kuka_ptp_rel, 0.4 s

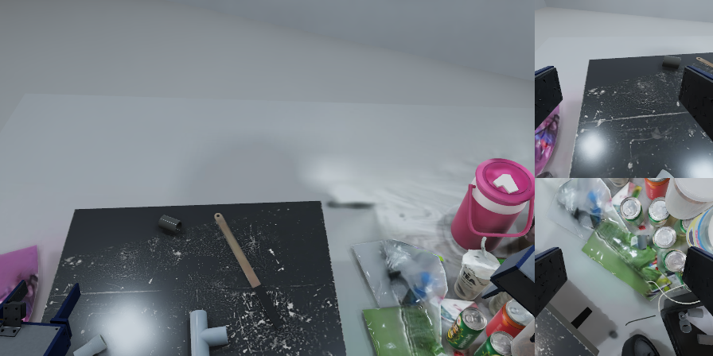R joints -75 92 122 -136 -1 133 11, 390 -395 161, 31 -1 -95, -66 -72 -21, 86. L joints -43 -90 109 -145 33 32 -20, 388 390 159, 93 -1 -36, -1 -100 0, 86. Camera 38 -15 882, 66 4 -75, 6 -100 -1

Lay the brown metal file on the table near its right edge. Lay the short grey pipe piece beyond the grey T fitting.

R: PTP_REL {A1 1.03, A2 2.34, A3 -8.91, A4 2.14, A5 -3.08, A6 -0.63, A7 0.44}
L: PTP_REL {A1 -4.46, A2 5.02, A3 1.43, A4 -1.69, A5 -3.67, A6 9.71, A7 0.01}
